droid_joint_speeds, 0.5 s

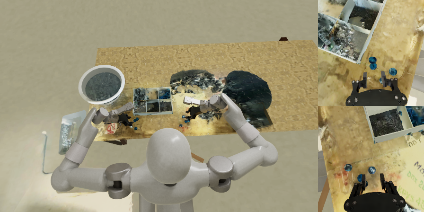R joints 54 64 -52 -106 28 44 65, 408 -164 48, 12 55 -83, 98 -21 0, 34. L joints -32 71 30 -113 -31 49 -59, 390 218 48, 24 -52 -82, -91 -42 0, 34. Camera -95 45 1158, 46 -2 -89, -5 -100 -1

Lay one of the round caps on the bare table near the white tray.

[0.01, 0.00, -0.01, 0.00, 0.00, 0.00, 0.00, 0.54, -0.04, -0.08, 0.05, 0.01, 0.06, 0.04, 0.01, 0.53]
